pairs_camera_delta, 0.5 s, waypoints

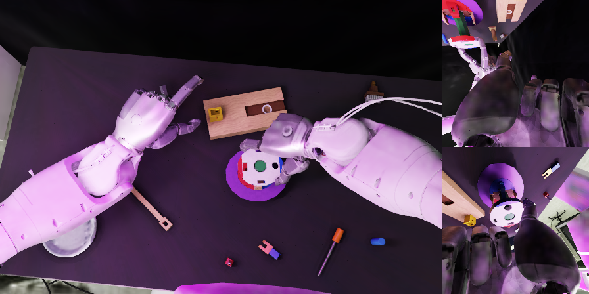R 102 33 833, -13 37 92, 68 71 -19, 87, tips -61 -47 200, -60 -154 199, -24 -78 97, -4 -79 90, 16 -86 80. L -57 -91 776, 60 -38 70, 8 -85 -53, 79, tips -55 57 197, -55 150 197, -24 82 99, -5 83 92, 16 87 82. Camera 953, 0 -26 -97

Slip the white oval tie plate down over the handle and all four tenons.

R: position x=+0 y=+4 z=+16 grip=-43 index index_x=+0 index_y=+0 index_z=+0 | L: position x=+0 y=+0 z=+0 grip=+2 thumb thumb_x=+0 thumb_y=+0 thumb_z=+0 index index_x=+0 index_y=-1 index_z=+0 middle middle_x=+0 middle_y=+0 middle_z=+0
